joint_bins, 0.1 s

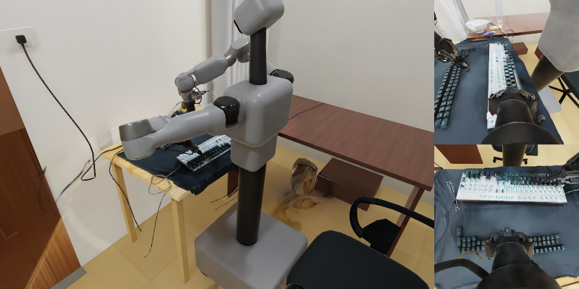R joints -137 -67 92 88 13 33 -70, 427 -52 33, -19 0 -98, 1 100 0, 20. L joints 146 12 -91 -129 -39 14 46, 240 93 35, -12 -64 -76, -98 19 0, 0. Camera -585 946 831, 55 -65 -53, -76 -65 0

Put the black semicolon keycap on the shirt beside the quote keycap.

131 128 127 128 130 129 128 55 128 128 128 128 128 128 128 0
